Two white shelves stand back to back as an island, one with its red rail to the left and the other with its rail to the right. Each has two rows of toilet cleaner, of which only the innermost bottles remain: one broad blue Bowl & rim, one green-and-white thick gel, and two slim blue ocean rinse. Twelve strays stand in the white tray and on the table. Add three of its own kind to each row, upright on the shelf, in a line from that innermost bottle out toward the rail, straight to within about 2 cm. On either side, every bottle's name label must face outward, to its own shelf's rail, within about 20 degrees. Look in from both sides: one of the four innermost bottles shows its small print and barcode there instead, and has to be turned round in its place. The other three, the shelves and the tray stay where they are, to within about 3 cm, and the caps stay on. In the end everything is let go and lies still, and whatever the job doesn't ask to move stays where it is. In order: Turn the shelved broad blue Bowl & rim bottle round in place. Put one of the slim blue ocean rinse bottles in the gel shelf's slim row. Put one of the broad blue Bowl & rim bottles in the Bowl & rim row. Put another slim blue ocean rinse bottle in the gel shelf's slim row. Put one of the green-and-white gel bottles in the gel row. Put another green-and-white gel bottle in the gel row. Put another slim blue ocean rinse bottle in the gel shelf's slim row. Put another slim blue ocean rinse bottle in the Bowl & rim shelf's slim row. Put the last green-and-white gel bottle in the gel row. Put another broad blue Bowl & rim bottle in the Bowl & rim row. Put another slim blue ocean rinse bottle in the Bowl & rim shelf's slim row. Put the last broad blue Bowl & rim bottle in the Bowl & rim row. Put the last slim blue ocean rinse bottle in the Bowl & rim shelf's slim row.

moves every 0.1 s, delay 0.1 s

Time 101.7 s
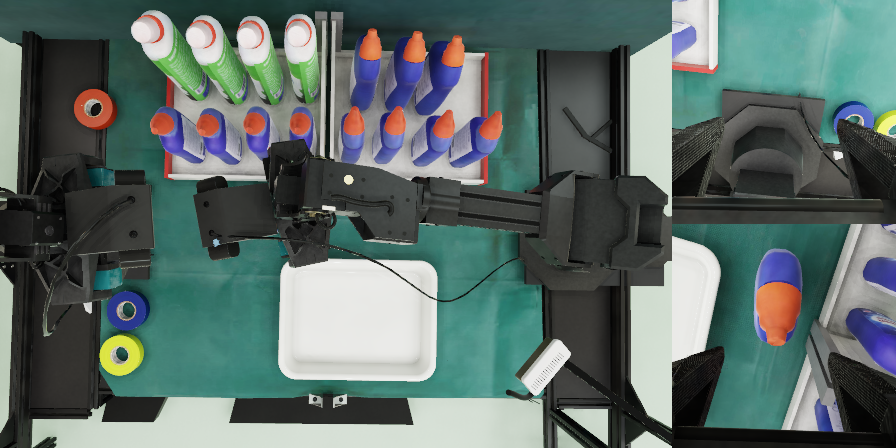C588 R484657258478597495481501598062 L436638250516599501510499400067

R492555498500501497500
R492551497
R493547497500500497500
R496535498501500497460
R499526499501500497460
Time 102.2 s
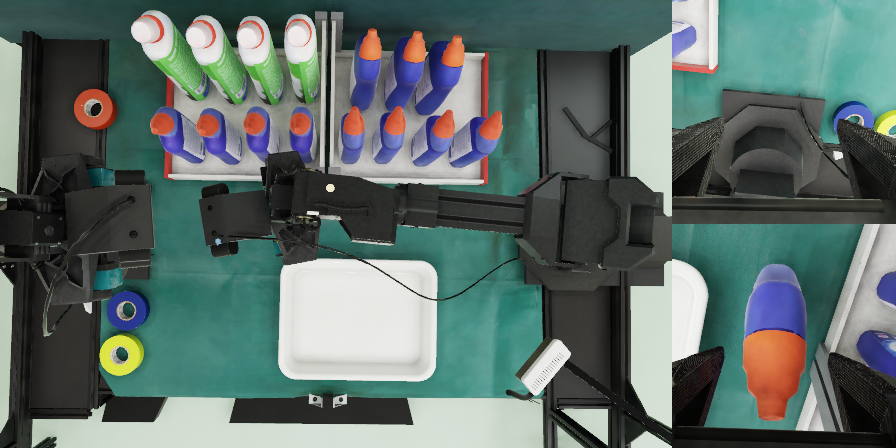C588 R480674258477597495483501599049 L436638250516599501510499400067

R501519498500500497460
R502516499500500497463
R502517499500500496463
R502516500500500496463
R502515499500499496490
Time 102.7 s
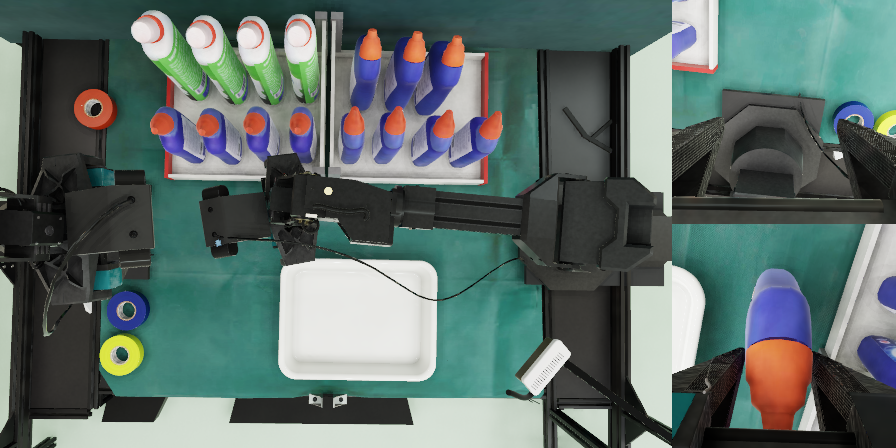C588 R480674258477597496483500599037 L436638250516599501510499400067

R502512500500500497490
R501510499
R502508500
R496479500500500505490
R491450500501500512490
R497447501501499509490
R505448501501498504490
R527453501500496501490
R544455503500494501490
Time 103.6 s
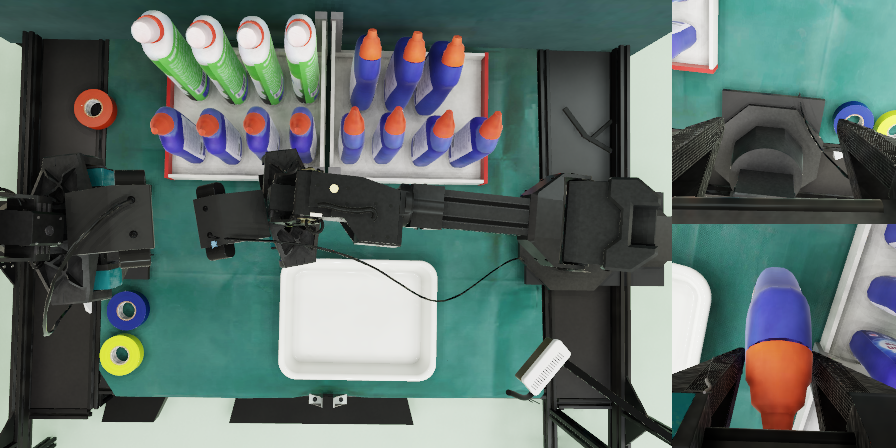C588 R481665257476597496482500598037 L436638250516599501510499400067

R565464505500491503490
R579477509501490503490
R584488513501489502490
R583493513500489501490
R582496512500488501490
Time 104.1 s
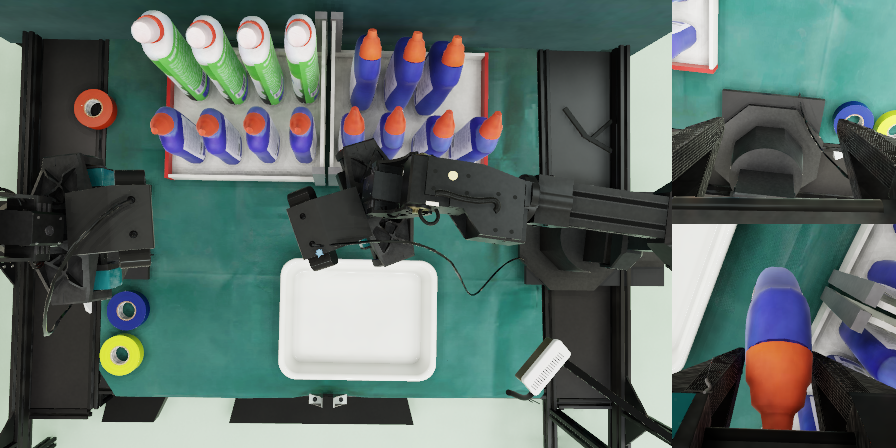C588 R515656259477597492463499593037 L436638250516599501510499400067

R581498512500488500490
R581499512500486499490
R582501513499485498490
R582502518498482498490
R580502521497479497490
